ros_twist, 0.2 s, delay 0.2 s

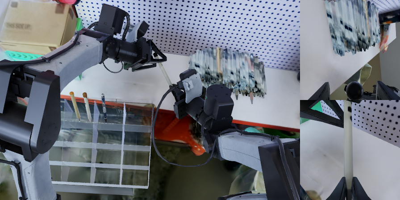R 356 -102 93, 78 51 -35, 55 -84 0, 8. L 427 -50 136, 13 -84 -52, -20 -54 82, 49. Camera -2 1 701, 46 -4 -89, -1 -100 4

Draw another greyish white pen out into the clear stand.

right_twist: {linear: {x: 0.000, y: 0.000, z: 0.000}, angular: {x: 0.00, y: 0.00, z: 0.00}}
right_gripper: {position: 0.000}
left_twist: {linear: {x: 0.000, y: 0.000, z: 0.002}, angular: {x: 0.00, y: 0.00, z: 0.00}}
left_gripper: {position: 0.050}
